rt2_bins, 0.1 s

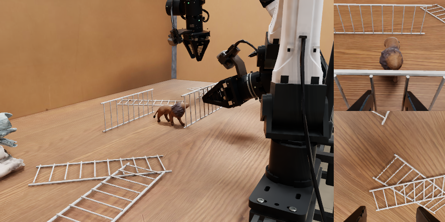R 414 -304 165, 1 -19 -98, 79 -60 12, 41. L 233 5 88, 94 -3 -35, -2 -100 1, 27. Camera -53 709 243, 49 -84 -24, -87 -50 0

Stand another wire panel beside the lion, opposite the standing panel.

0 128 120 125 124 134 130 138 128 123 124 129 127 128 216
